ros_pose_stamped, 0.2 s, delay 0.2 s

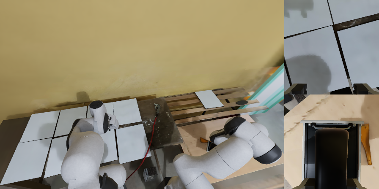R 286 -667 -25, 0 -1 -100, 89 -45 1, 30. L 316 280 254, 0 2 -100, -5 -100 -2, 55. Camera -110 48 1088, 67 -3 -74, -1 -100 3
right_pose: {position: {x: 0.2861, y: -0.6672, z: -0.0252}, orientation: {x: 0.852, y: 0.524, z: -0.004, w: 0.006}}
right_gripper: {position: 0.0300}
left_pose: {position: {x: 0.3163, y: 0.2802, z: 0.2538}, orientation: {x: -1.000, y: 0.023, z: -0.001, w: 0.008}}
left_gripper: {position: 0.0550}

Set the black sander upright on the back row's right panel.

right_pose: {position: {x: 0.2893, y: -0.6418, z: 0.0322}, orientation: {x: 0.852, y: 0.524, z: -0.001, w: -0.002}}
right_gripper: {position: 0.0000}
left_pose: {position: {x: 0.3147, y: 0.2853, z: 0.2641}, orientation: {x: -0.999, y: 0.039, z: 0.000, w: -0.001}}
left_gripper: {position: 0.0557}
